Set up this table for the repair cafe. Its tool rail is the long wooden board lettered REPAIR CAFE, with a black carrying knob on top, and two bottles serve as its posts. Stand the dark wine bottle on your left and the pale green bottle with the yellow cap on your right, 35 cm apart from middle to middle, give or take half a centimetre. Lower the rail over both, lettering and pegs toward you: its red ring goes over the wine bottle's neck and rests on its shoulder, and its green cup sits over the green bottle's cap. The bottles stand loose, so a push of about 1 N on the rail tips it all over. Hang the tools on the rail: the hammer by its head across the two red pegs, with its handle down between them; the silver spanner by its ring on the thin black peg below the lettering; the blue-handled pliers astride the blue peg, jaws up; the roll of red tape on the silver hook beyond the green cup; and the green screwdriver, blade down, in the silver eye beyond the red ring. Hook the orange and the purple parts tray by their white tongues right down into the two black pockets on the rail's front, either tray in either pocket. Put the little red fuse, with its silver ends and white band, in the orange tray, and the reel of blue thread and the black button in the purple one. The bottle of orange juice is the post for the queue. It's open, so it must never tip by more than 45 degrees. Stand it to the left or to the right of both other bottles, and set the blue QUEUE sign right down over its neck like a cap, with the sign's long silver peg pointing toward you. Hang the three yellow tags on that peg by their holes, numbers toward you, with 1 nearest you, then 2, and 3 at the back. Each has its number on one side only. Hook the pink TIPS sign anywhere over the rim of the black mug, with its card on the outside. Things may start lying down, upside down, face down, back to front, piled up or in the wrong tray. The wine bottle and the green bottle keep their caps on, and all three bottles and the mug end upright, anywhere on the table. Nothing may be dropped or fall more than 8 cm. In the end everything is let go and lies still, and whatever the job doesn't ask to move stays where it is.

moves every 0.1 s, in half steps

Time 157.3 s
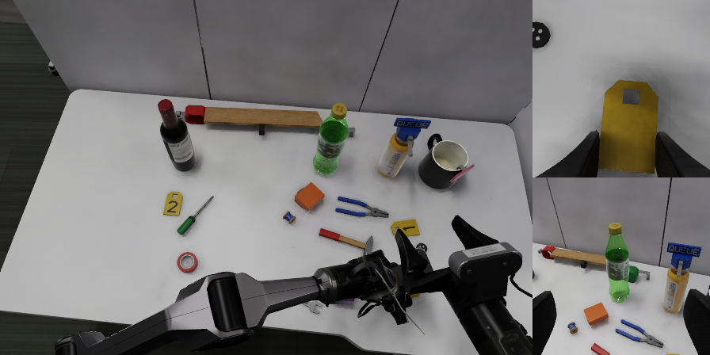C563 R564647305476529593597504524084 L575726299547588509521499402038

L498470536503494496490
L497480529
L498490516
L498496504
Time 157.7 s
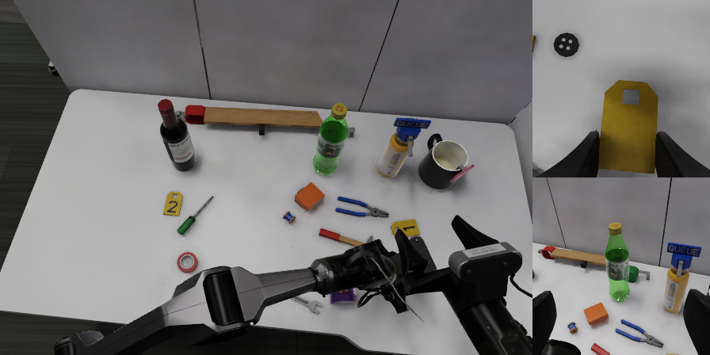C563 R564647305476529593597504524084 L574723303548587511524500403038

hold
hold
hold
hold
L490470515504498500490
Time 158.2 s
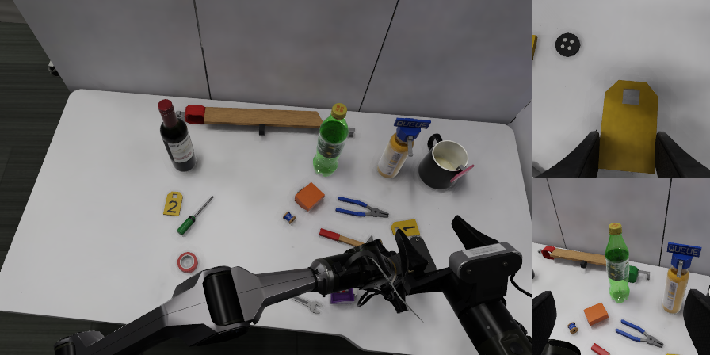C563 R564647305476529593597504524084 L574723303548587512524500403038

L478442533508498501490
L457424564518496500490
L438424586524494499490
R516470502513504488486 L422438604530494498490
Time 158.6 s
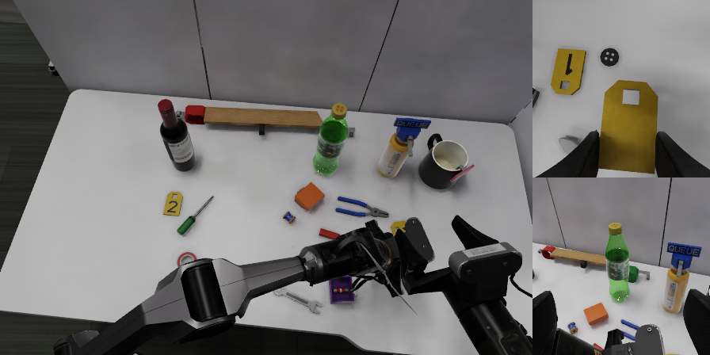C563 R564646305476528593597503524081 L568709312549585521525509404038

R535438504523510477486 L421446610534496496490
R539410525540510461493 L418450605537500493490
R538396544551510452500 L414450601539504493490
R513402559555502441500 L408448592541508493490
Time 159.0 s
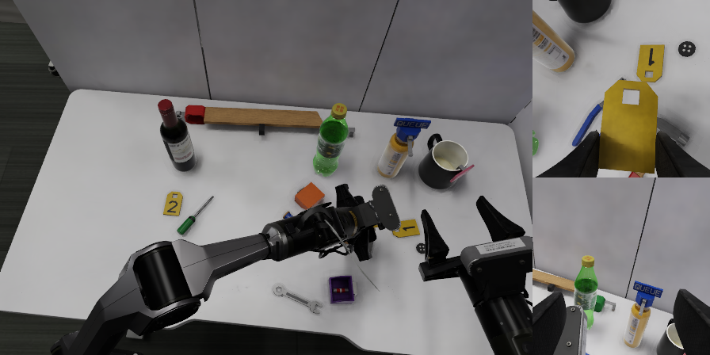C563 R569635307484516597597484519071 L555700328550579536527525407038

R492412563555494437500 L405448584543512491490
R463436561550484433500 L405452568543518489490
R442454557546474434500 L406454552543522489490
R421484550536462435500 L413458531543526487490
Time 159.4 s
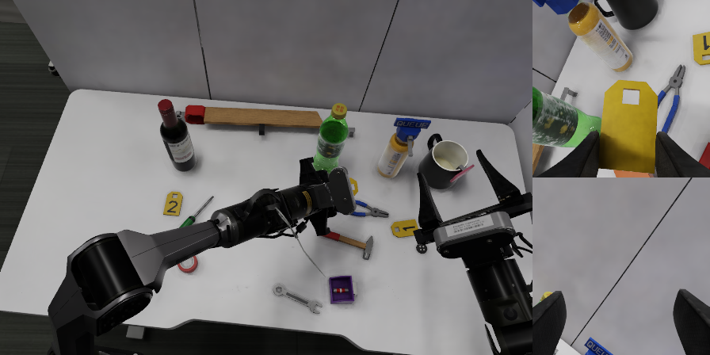C563 R564623319477493597579441515071 L537690341559564549521547414038

R406508542529454438500 L419462514541528487490
R394542527519444441500 L426466491538532483490
R394564519511440444500 L433468476534534484490
R397588500502434449500 L439468461532536482490
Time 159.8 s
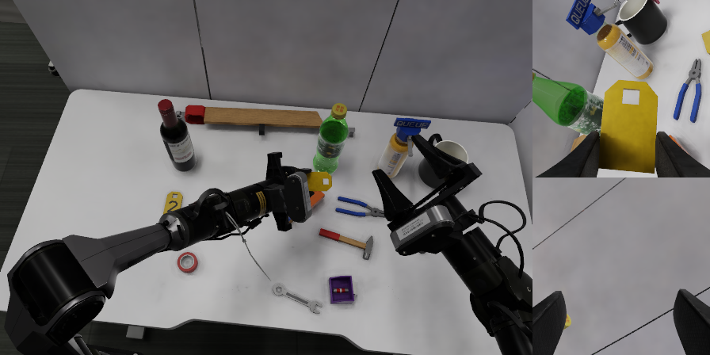C563 R547630324446497584547416528071 L524683341572547550511563424038

R402604488496432454500 L444468450530536480490
R414614470487430463500 L448468438527536477490
R422618457484430468500 L451468429527534475490
R433614448481434474500 L457464425525534471490
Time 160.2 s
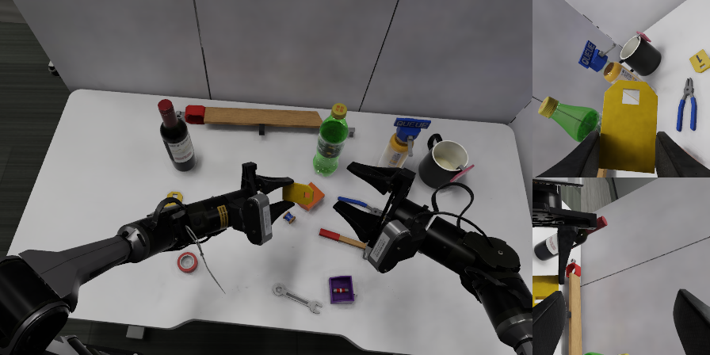C563 R533649320419517556513412546071 L515677332586530541506574433038

R439606443479436480500 L458460422524532469490
R445582458482452488500 L465460430521528471490
R448558474487468494500 L468462439519522474490
R466530486494482497500 L479478462510514483490
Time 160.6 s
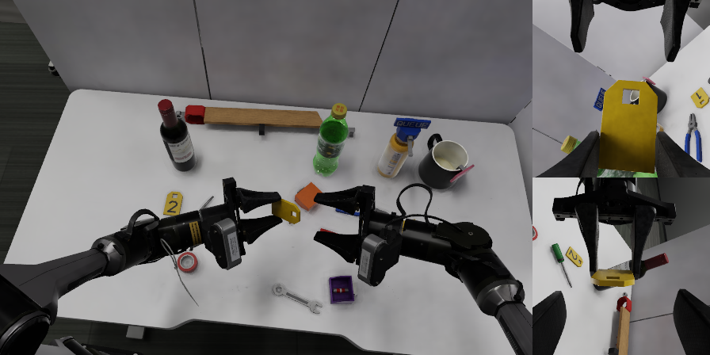C563 R524662314409528531493417555071 L510669321595511530509581442038

R483514494496492500500 L489492479505508491490
R494504499 L495502493
R496502498 L496506497
L496506497
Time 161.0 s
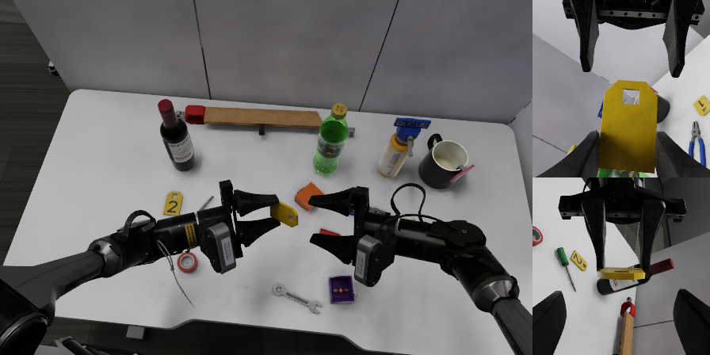C563 R523663313409529530492417555071 L509668320596509528509582443038

L496506497
L498506496
L498504498
hold
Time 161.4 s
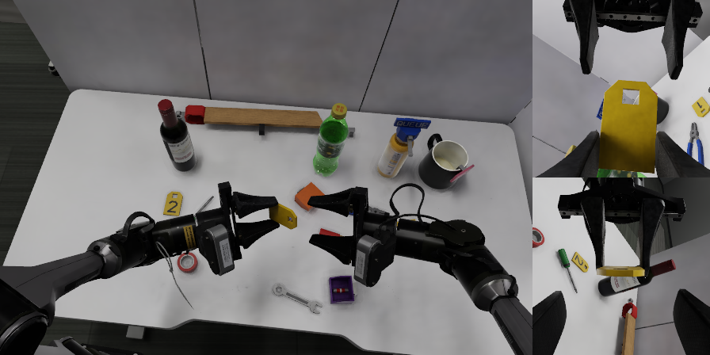C563 R523663313409529529491417555071 L509668319596508527509582443038

hold
hold
hold
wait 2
R484506502
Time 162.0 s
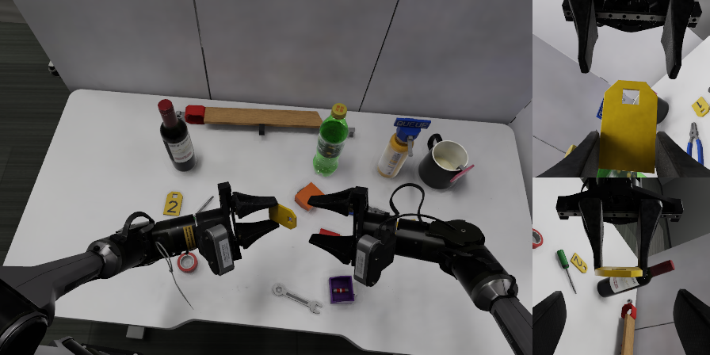C563 R522663313408528529492417555071 L509668319596508527509581443037

R468510506
R475508507
R478510515502506500500
R480508517502508500500
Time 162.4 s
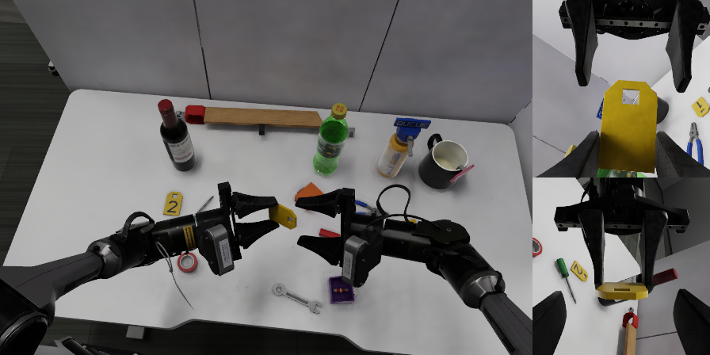C563 R518664313408527527492417556071 L509668319596508527509581443037

R478508517502506500500
R488508514502506498500
R492508513
R492506513
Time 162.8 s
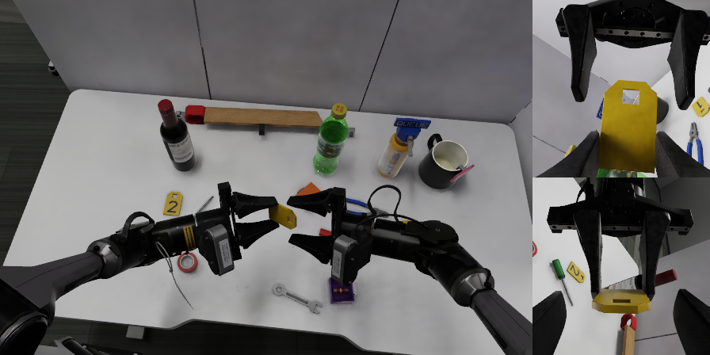C563 R514665314408526528493417555071 L509668319596508527509581443037

R490506513
R488506514
R488504516
R492502515
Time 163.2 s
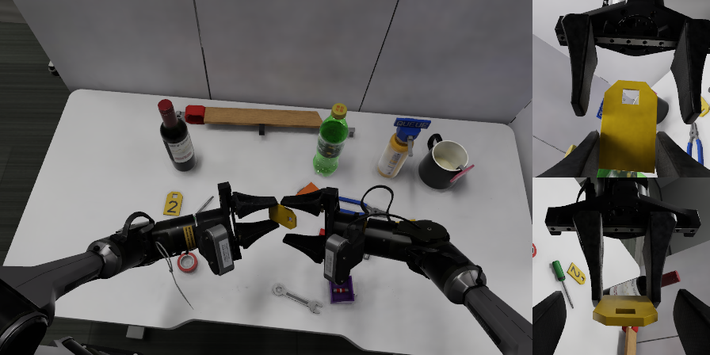C563 R512666314408527528493417555071 L509668319596508527509581443037

R495500513
R499500510
R501500510
R503500510
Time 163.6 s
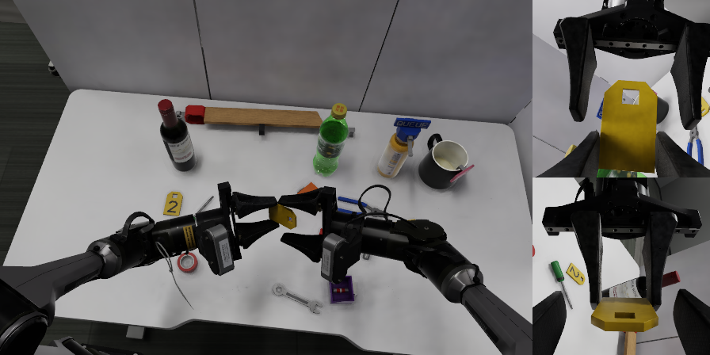C563 R511666315408527528493417555071 L509668319596508527509581443037

R503500510502504498460
R503498510502504498460
R503498508502504500471
R502502504500502500490
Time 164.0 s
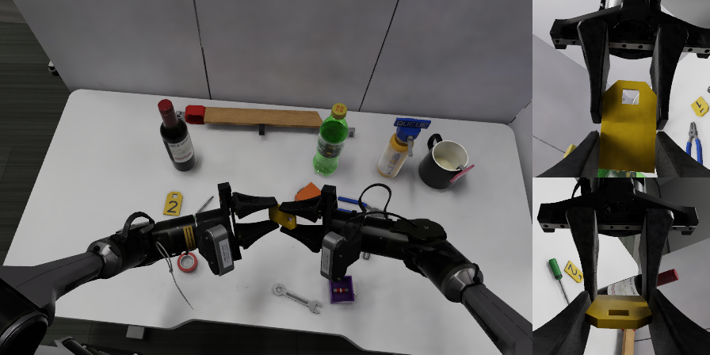C563 R511666316408527530493417555037 L509669319596509527509581443037

R502502504500502498490
R502502502500502500490
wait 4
L500498502498500498524
L500500502498500498524
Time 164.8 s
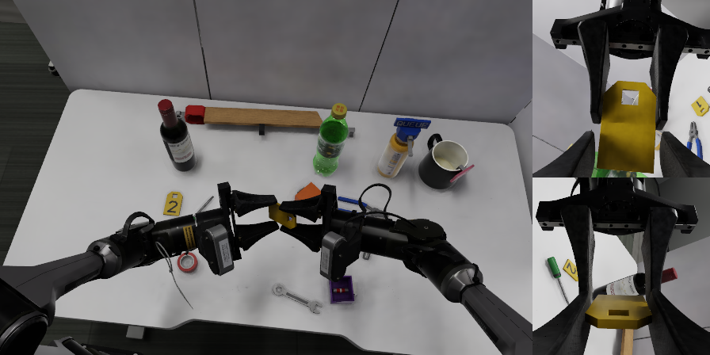C563 R511666316409527531494416555037 L509669319596508527509581442051

L500498500500500500515
R500500496
R499500494
R497498494
R497498494
R498498496 L489500495
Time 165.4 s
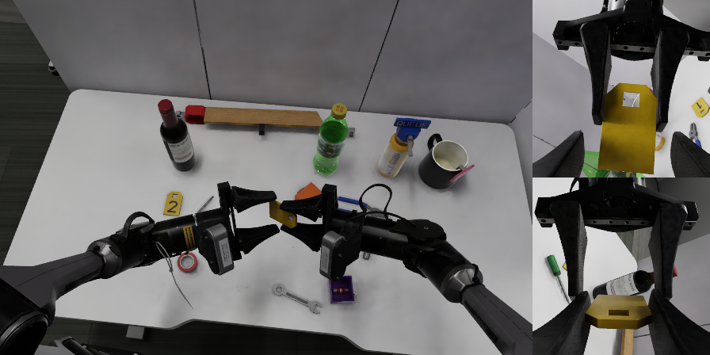C563 R511667316409527531494417555037 L509669319596508527510581442059

R500498496 L479498492
R500498496 L466498486
L461498481
L472498481
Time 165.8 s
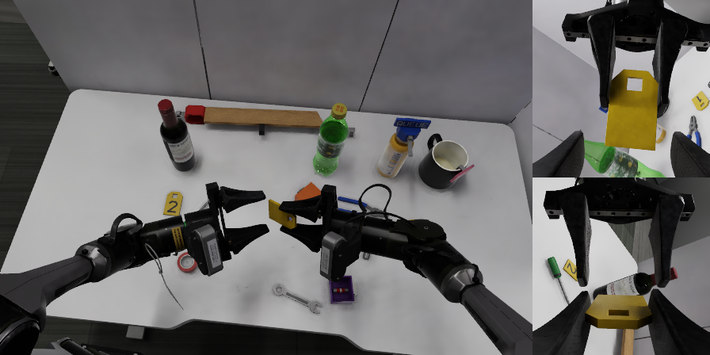C563 R511666316409527530494417555037 L503668319595509529510581442059

L476498483
L476498483
L476498483
L480498482
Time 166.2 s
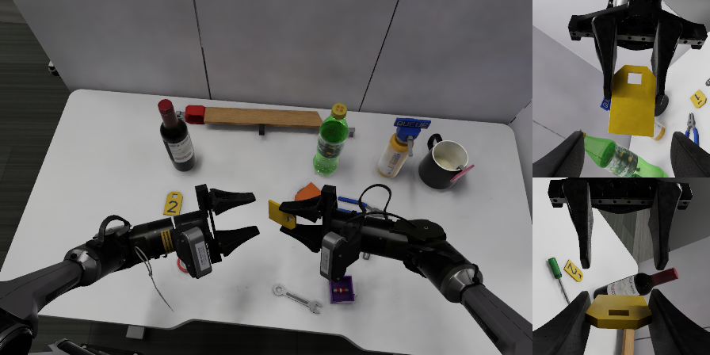C563 R511666316409527530494417555037 L499668318595508529510581442059

L482498484
L482498484
L482500484
L484500484
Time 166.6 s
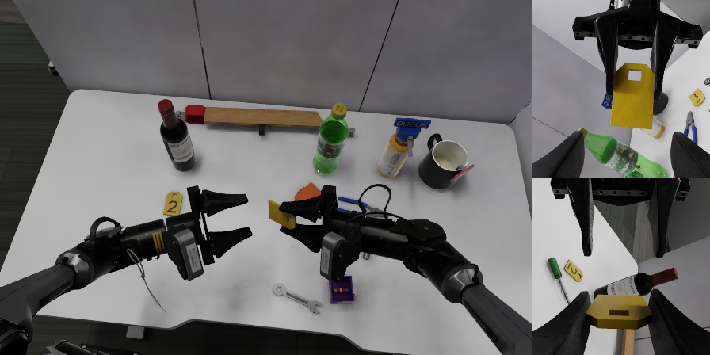C563 R511666316409527530494417555037 L496667317595508529510581443059

L490500485
L497500488
L499500490
L499500490
L499500490
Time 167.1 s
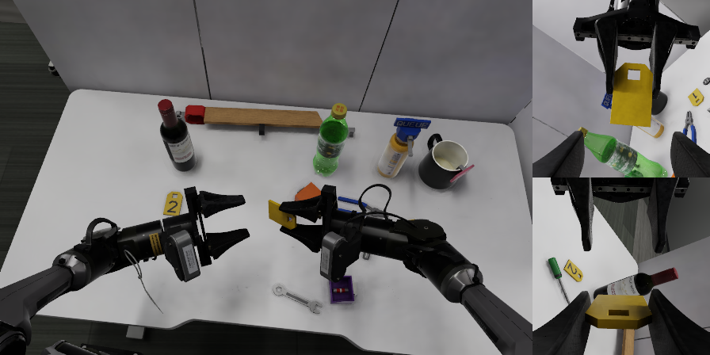C563 R511666316409527530494417555037 L496667317596508528510581442059

L499500490
L499500492
L500502496
L500502498
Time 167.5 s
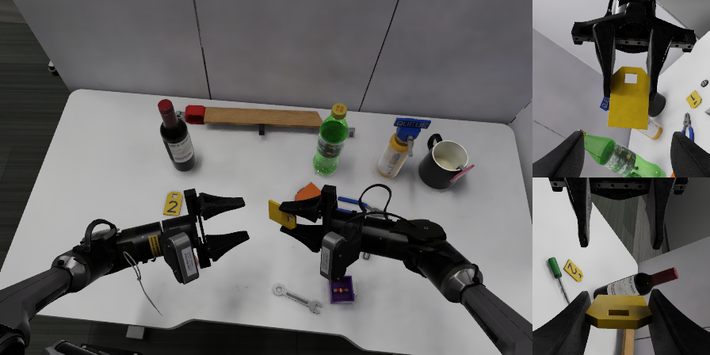C563 R511666316409527530494417555037 L495667316596508527510581442059

hold
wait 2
R510488529493524505490 L472490516500486502500
R519476558485548512490 L443480531500472502500
R540474584478568515490 L423462560498450500500
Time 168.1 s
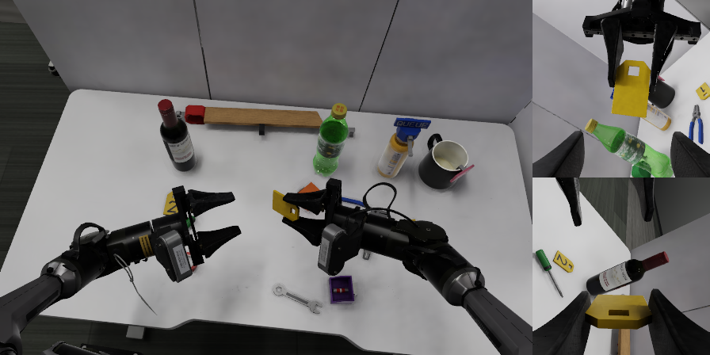C563 R513664321413525542504419558037 L490664318593507536515582445059

R556478594472576518490 L417450581494434499500
R574492592466576518490 L410440587487426492500
R583500587464576516490 L406432586482422482500
R594508579464576516490 L404430570477426473500
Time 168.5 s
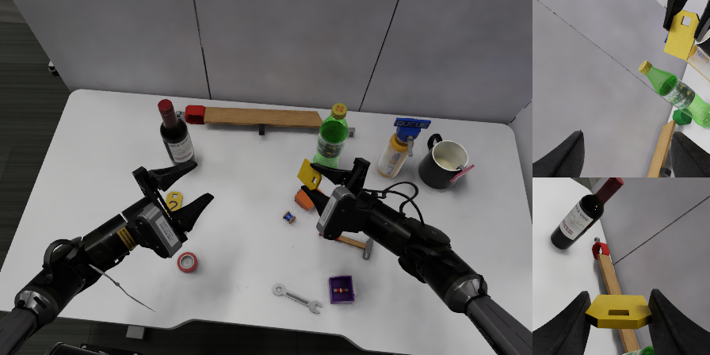C563 R525664336435529570537432563037 L476655330572507569539578451059

R603514572464576516490 L404432552472430465500
R608524559460574517490 L411446527463438458500
R609530549458572517490 L418458508458446453500
R609538537456570517490 L434476486449458448500
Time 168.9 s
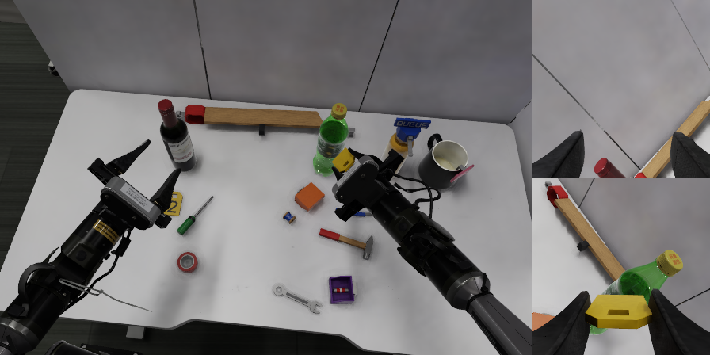C563 R542667345464542583567449554037 L461647334546510588570557457059

R610548529454568518490 L450490468445466446500
R607558517450566520490 L471502447441478445500
R602564510448566520490 L488512433439488445500
R593566501444562519490 L504516431446496452500
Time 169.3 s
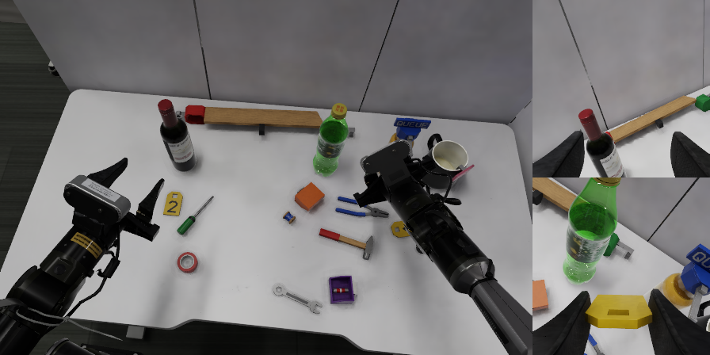C563 R559676348490561578589470534037 L456648326538526589588520457059

R588566493444560519490 L514516434451504462500
R577566491440556523490 L515506458469506478500
R569562492441556525490 L511498476487506490500
R560556513441550527490 L509494491496504497500
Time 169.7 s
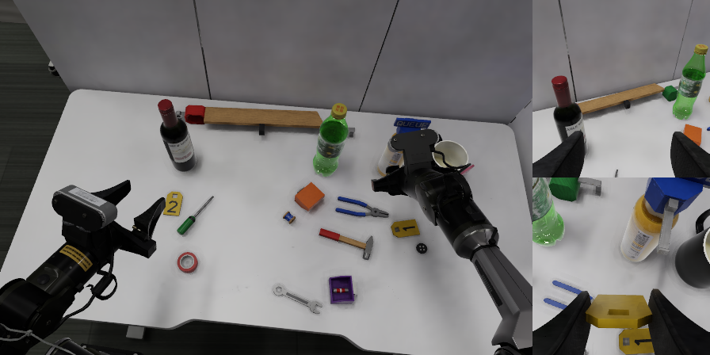C563 R572685348504583556599490508037 L457650319543534584589500454059

R552548532443544527490 L503492496
R536534544460528519490 L504492498
R520522548473514511490 L504492498
R508512529487502506490 L504492498
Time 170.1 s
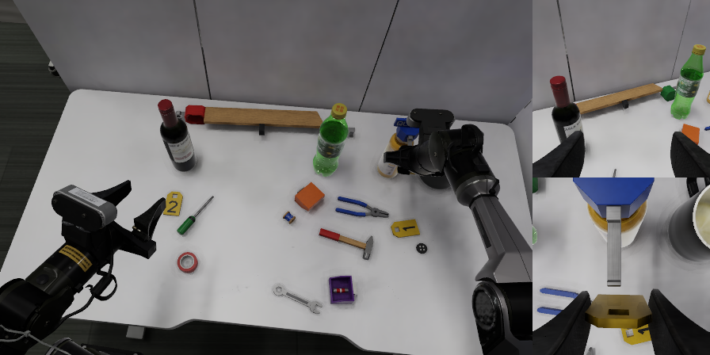C563 R579691356503592538600500491037 L458649319544534583589499454059

R499506512492498501490 L502494500
R496504498
R498502496
R498502496
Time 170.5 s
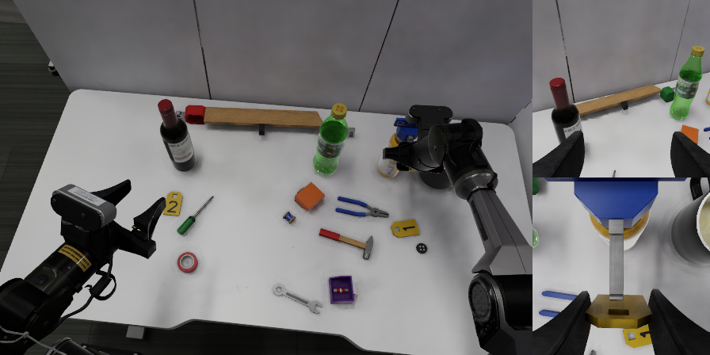C563 R579691357503593537600501491037 L458648319544534583589499454059

R498502496
R498502496
hold
hold
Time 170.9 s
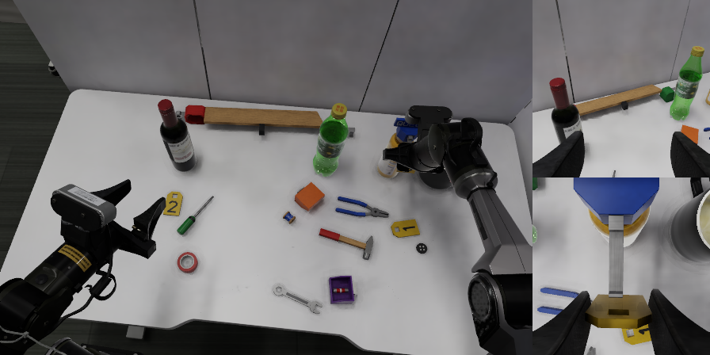C563 R579691357503593535600500492037 L458648319544534583589499454059

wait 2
R498498502
R498498504
R498498504
hold
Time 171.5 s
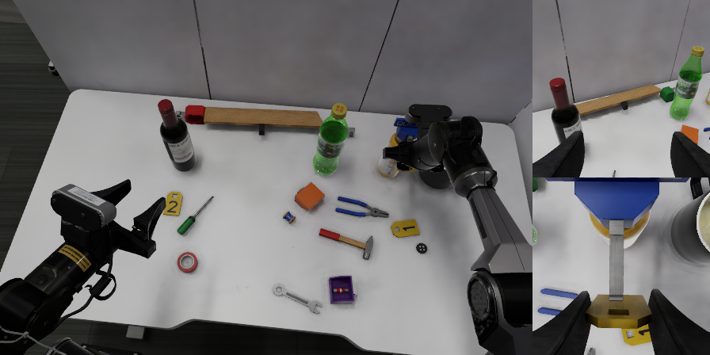C563 R579691357503593535600500492037 L458648319544534583589499454059

R500500502
R500500504
R501500506
R501500506
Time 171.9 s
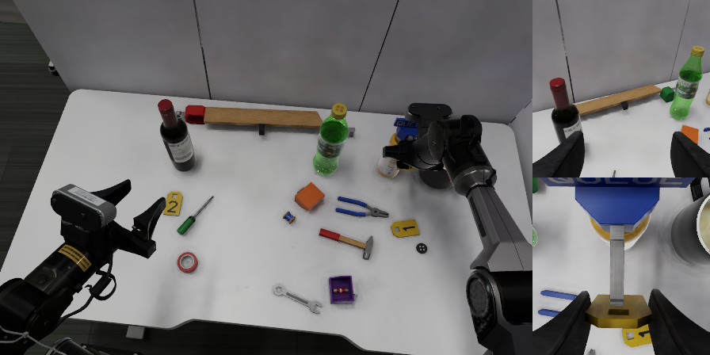C563 R579691358503593535600500492037 L458648319544534583589499454059

R501500506
R501500506
R501500506
R501500506
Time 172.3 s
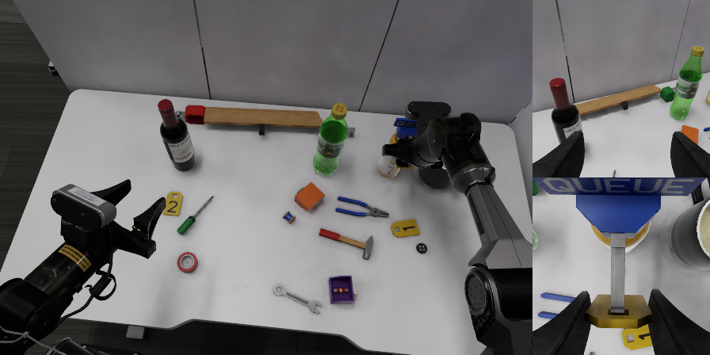C563 R579691359503594535600500492037 L458648319544534583589499454059

R501500510
R500500514
R499500512
R499500506
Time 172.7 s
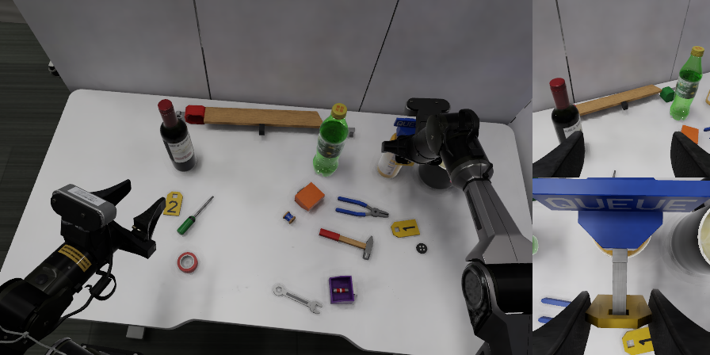C563 R579691361503593535600500492037 L458648319544534583589499454059

hold
hold
hold
R501500506
R501500512
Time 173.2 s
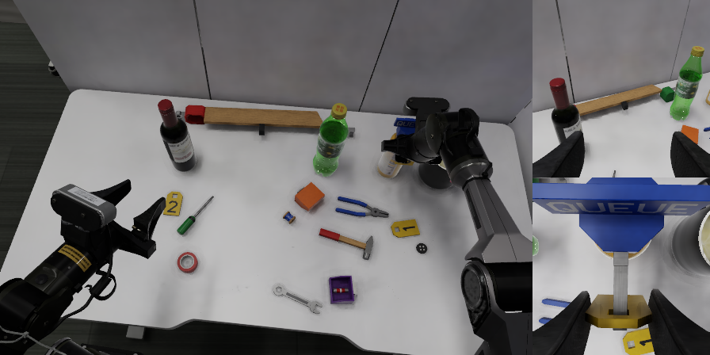C563 R579691362503594535600500492037 L458648319544534583589499454059

R502500516
R504500518
R504500518
R506500517
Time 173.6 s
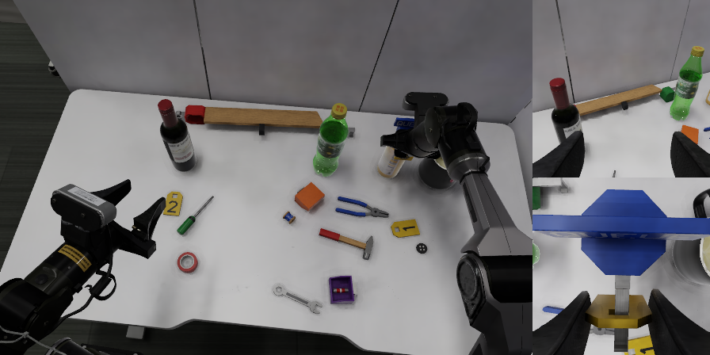C563 R579691365502594535600500492037 L458648319544534583589499454059

R506500517
R506500515
R503500510
R502500504
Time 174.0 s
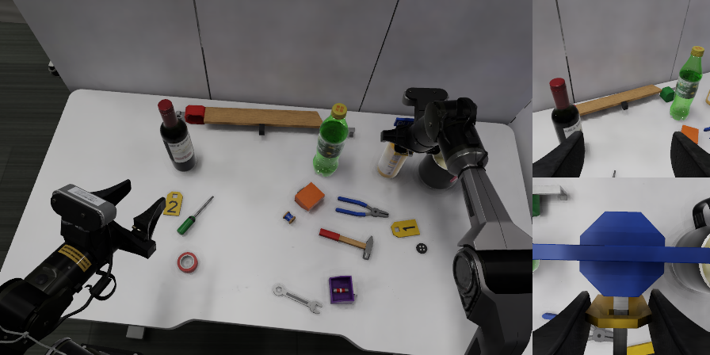C563 R579692367503594535600500492037 L458648319544534583589499454059

R502502502
R502504502
R502504502
hold
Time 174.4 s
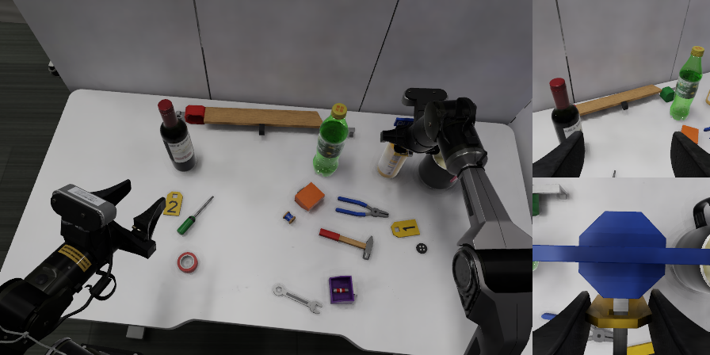C563 R579692367503594535600500492037 L458648319544534583589499454059

R502500502502502502516
R502500502502502502516
R502500502502502502510
hold
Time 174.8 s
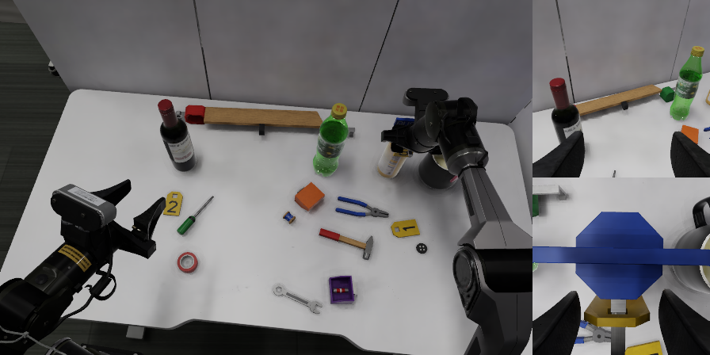C563 R580692367502594535600501492051 L458648319544534583589499454059

hold
hold
R499476490506500499500
R496452482510498501500
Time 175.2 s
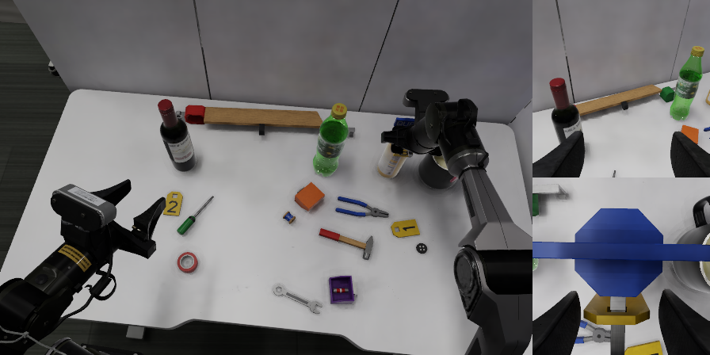C563 R580691366502593536600501492051 L458648319544534583589499454059

R495428474514498500500
R495416472518498500500
R496442480512500501500
R497470490506500499500
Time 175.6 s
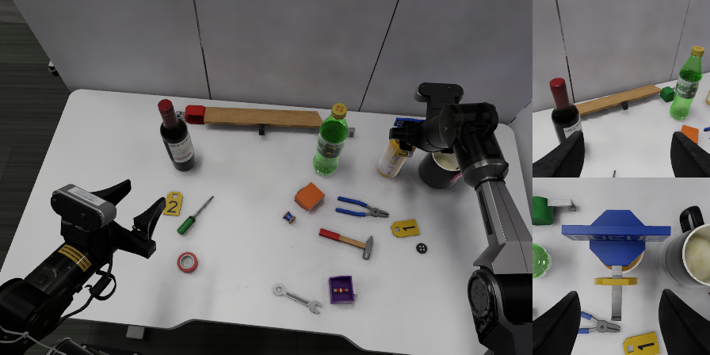C563 R580680363502590543600502492051 L458648319544534583589499454059

R496492498
R496500498
R496500498
R496500498
R496500498
hold
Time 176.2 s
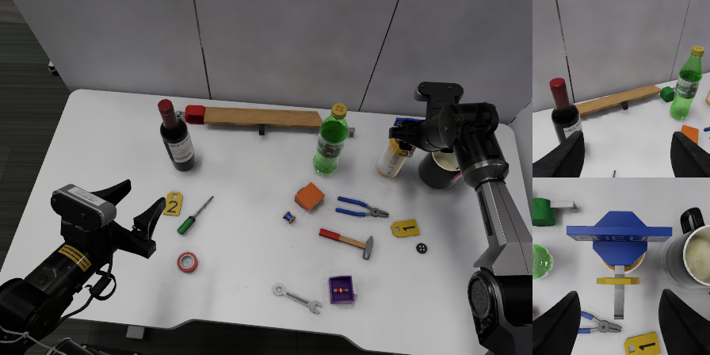C563 R579679363502590544600502492051 L458648319544534583589499454059

hold
hold
hold
hold
R495474476510496501500 L510518501490502499500
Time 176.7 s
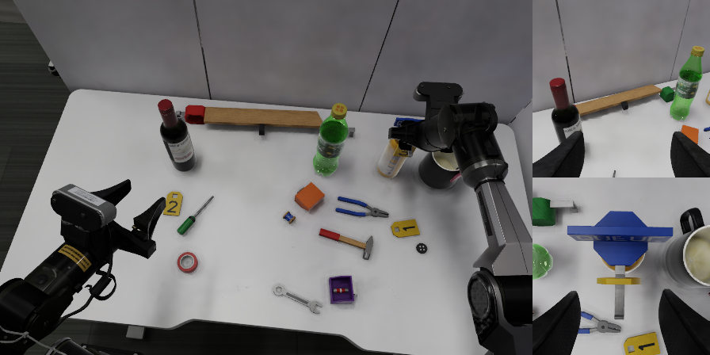C563 R579679362502590544600502492051 L458649319544534583589499454059

R492450455519492504500 L523534503480506498500
R483430427533488504500 L533570524471504497493
R473418413543486505500 L541598541469502496493
R468422401547484506500 L531620555469494496500
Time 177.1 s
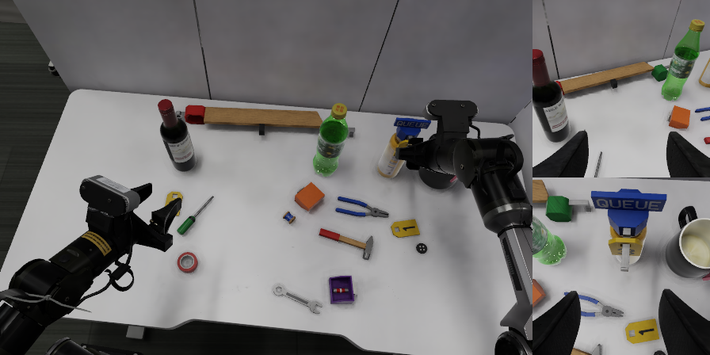C563 R577669349498582557600503498051 L463660323546547576587492452053

R465430397547484506500 L517630558471488497500
R465436393547482506500 L498634553474482499500
R463438392547482506500 L486634548476478503500
R462440390547484506500 L469636542477474507500
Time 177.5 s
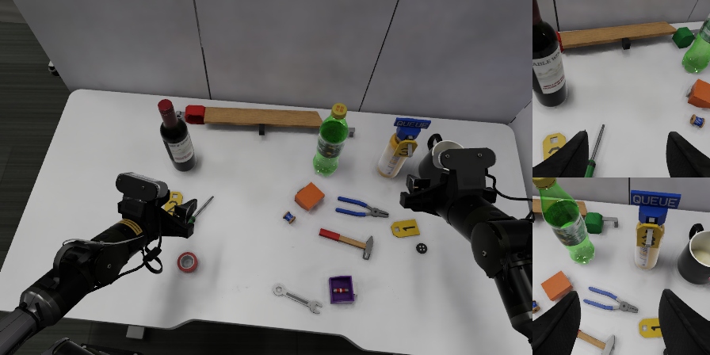C563 R572659329490565575599506509051 L464684332538561570592486462053

R462440390547484508500 L458632535479472511500
R467446395547484508500 L445630527482470514500
R470450403547484506500 L438630522482470518500
R473460423543486507500 L434622518484470520500
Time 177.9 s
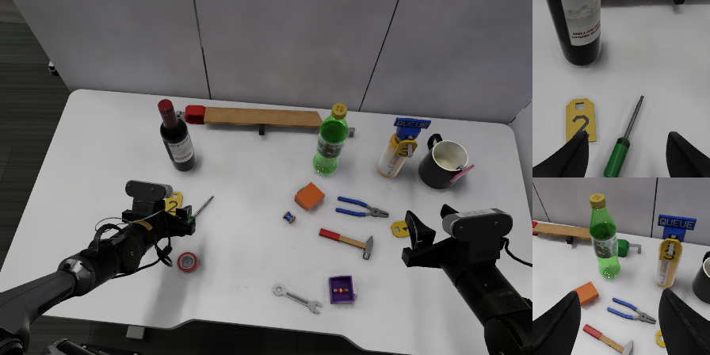C563 R566651310480543588598506520051 L456706336521572566597491478053

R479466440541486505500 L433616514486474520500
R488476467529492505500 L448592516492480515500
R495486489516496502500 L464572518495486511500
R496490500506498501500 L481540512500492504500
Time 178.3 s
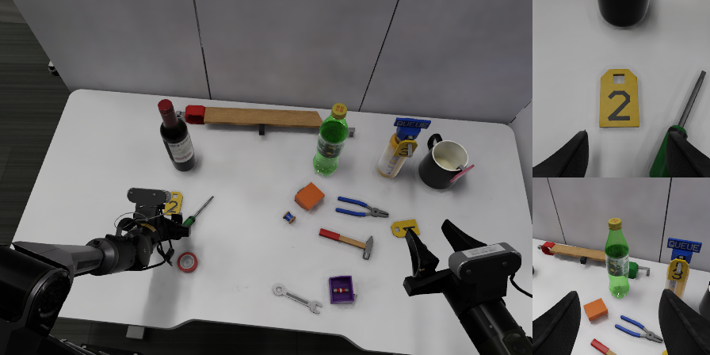C563 R564648304475530592597504525051 L448722339508578562599500488053

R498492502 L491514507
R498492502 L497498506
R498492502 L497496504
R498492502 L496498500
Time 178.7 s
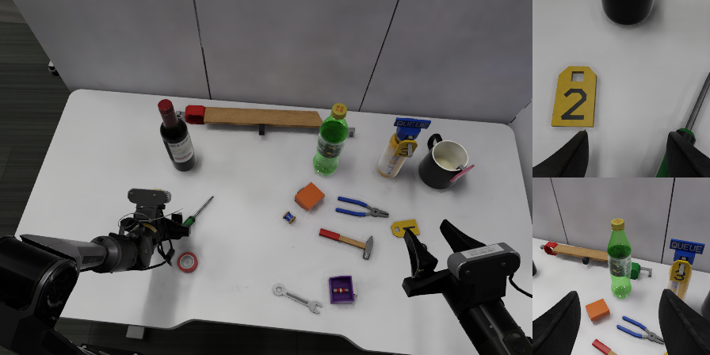C563 R564648304474530592597504526051 L448723339507577563599500489053

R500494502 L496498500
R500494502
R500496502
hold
